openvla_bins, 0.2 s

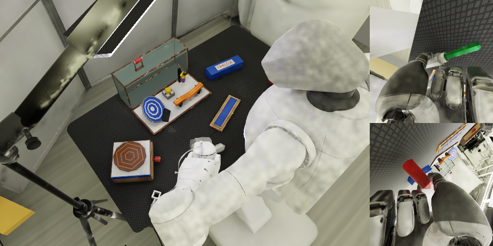R 460 -244 1258, -81 35 47, 7 86 -51, 33, tips -41 -77 199, -39 -117 199, -18 -77 99, 1 -78 93, 19 -85 82. L 108 127 1086, 23 49 84, -44 -72 53, 31, tips -47 78 197, -47 119 198, -21 74 101, -1 77 95, 18 83 84. Camera 1043, 0 -52 -86

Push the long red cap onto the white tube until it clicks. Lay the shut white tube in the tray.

128 129 129 128 128 128 0 128 128 128 128 128 128 128 128 128 128 128 128 128 128 128 128 128 129 128 128 128 0 128 128 128 128 128 128 128 128 128 128 128 128 128 128 128
